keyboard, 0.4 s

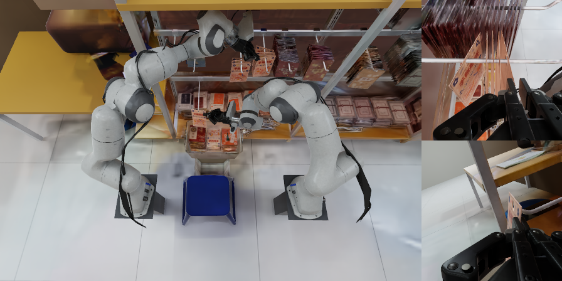R -58 1233 699, -97 8 24, 26 32 91, 3. L 202 858 794, 72 70 -2, -1 -2 -100, 11. Camera 1705, -2 92 39, 100 2 0

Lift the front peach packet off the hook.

R> f9 w24 i2 e1 x3
